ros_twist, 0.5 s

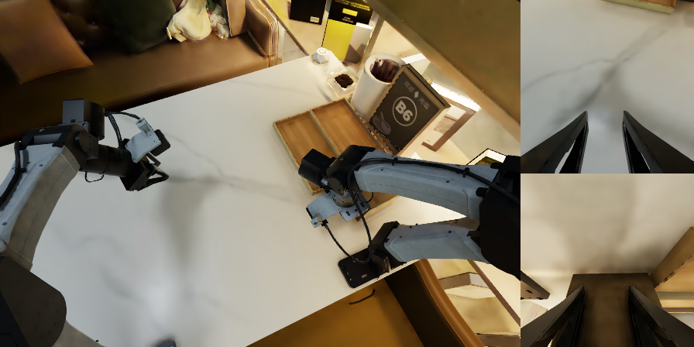R 153 -304 41, 3 -38 -92, 100 6 0, 54. L 379 117 146, 10 -54 -83, -97 -22 2, 44. Camera -10 19 710, 44 -19 -88, -39 -92 0

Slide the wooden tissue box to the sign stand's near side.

right_twist: {linear: {x: 0.010, y: -0.154, z: 0.003}, angular: {x: -0.17, y: -0.05, z: -0.04}}
right_gripper: {position: 0.054}
left_twist: {linear: {x: 0.000, y: 0.000, z: 0.000}, angular: {x: 0.00, y: 0.00, z: 0.00}}
left_gripper: {position: 0.044}
